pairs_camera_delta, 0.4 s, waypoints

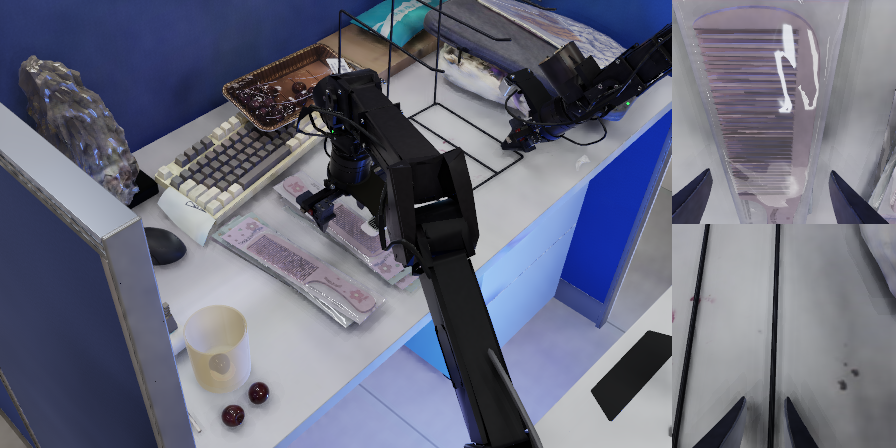R 304 -139 1336, -50 30 81, 75 -32 58, 27. L 9 -15 1180, -9 64 76, -74 47 -48, 77. Camera 843, 0 -72 -70

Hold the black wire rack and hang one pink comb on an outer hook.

R: position x=+3 y=+1 z=+1 rotation rx=-0.2 ry=+0.5 rz=-0.2 grip=-27 | L: position x=+0 y=+1 z=+1 rotation rx=-0.1 ry=+0.0 rz=+0.0 grip=-30
